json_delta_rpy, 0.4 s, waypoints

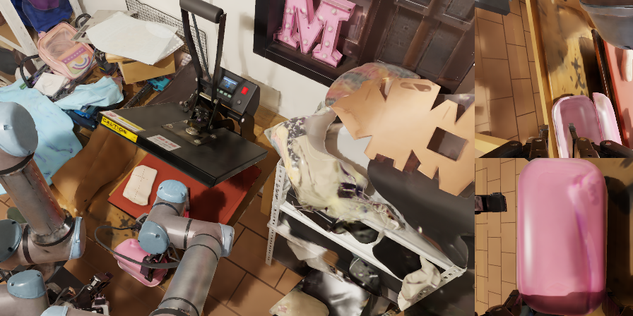R 170 -64 74, -46 -2 -89, 89 -4 -46, 86. L 71 53 69, 75 5 -66, 66 -19 73, 23. Camera -34 -444 1318, 45 26 -85, 50 -87 0

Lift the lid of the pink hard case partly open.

{"right": {"position": {"x": 0.3, "y": -0.1, "z": -0.3}, "rotation": {"roll": 0.3, "pitch": -0.4, "yaw": -0.2}, "grip": 1.00}, "left": {"position": {"x": 24.7, "y": 6.5, "z": -25.9}, "rotation": {"roll": -0.1, "pitch": -0.1, "yaw": 0.1}}}
